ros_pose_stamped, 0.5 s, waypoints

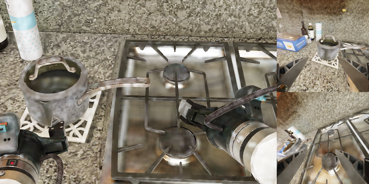R 565 -173 137, 88 21 -43, -2 -88 -47, 78. L 567 148 144, 93 -2 -36, 0 -100 5, 86. Camera 96 11 662, 71 -10 -69, -14 -99 0
right_pose: {position: {x: 0.5653, y: -0.1730, z: 0.1370}, orientation: {x: -0.834, y: 0.135, z: -0.494, w: 0.203}}
right_gripper: {position: 0.0784}
left_pose: {position: {x: 0.5670, y: 0.1483, z: 0.1443}, orientation: {x: 0.824, y: 0.017, z: 0.566, w: 0.021}}
left_gripper: {position: 0.0858}

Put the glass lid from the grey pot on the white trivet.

right_pose: {position: {x: 0.6293, y: -0.0572, z: 0.1301}, orientation: {x: -0.723, y: 0.321, z: -0.434, w: 0.432}}
right_gripper: {position: 0.0542}
left_pose: {position: {x: 0.6389, y: 0.1140, z: 0.1690}, orientation: {x: 0.810, y: 0.057, z: 0.582, w: -0.038}}
